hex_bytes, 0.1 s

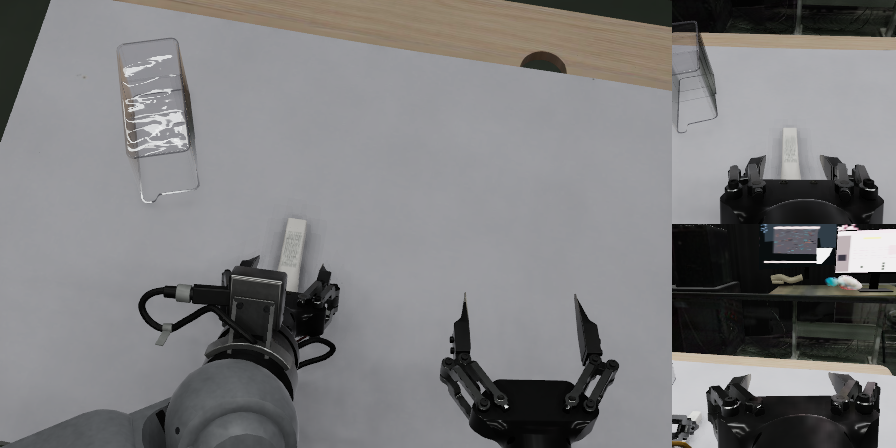R 147 841 301, 1 26 97, 100 0 -1, 86. L -45 993 392, 11 70 70, 99 -1 -14, 60. Camera 1032, 0 92 40, 100 0 0

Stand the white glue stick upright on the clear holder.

8008008008008008000008007F983D8008008004F9
